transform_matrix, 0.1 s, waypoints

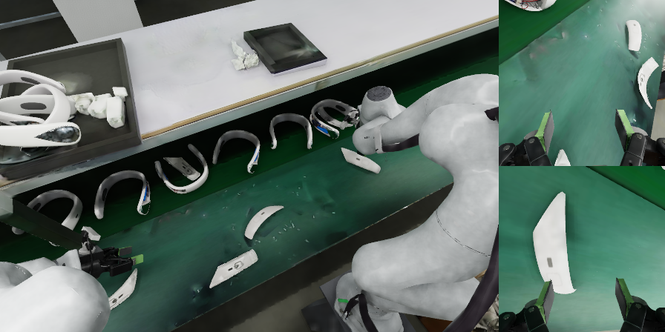R 441 -642 85, -4 -31 -95, 42 -87 27, 77. L 417 334 107, 11 -78 -61, -72 -49 49, 77. Camera 84 86 952, 48 -23 -85, -43 -90 0
right matrix: 0.905 0.423 -0.039 0.441 0.391 -0.866 -0.310 -0.642 -0.165 0.265 -0.950 0.085; gripper: 0.077
left matrix: 0.684 -0.721 0.108 0.417 -0.389 -0.486 -0.782 0.334 0.617 0.493 -0.614 0.107; gripper: 0.077

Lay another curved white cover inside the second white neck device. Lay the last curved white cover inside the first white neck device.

right matrix: 0.884 0.451 -0.124 0.428 0.385 -0.852 -0.354 -0.635 -0.265 0.265 -0.927 0.086
left matrix: 0.580 -0.810 0.090 0.384 -0.556 -0.474 -0.683 0.397 0.596 0.346 -0.725 0.100
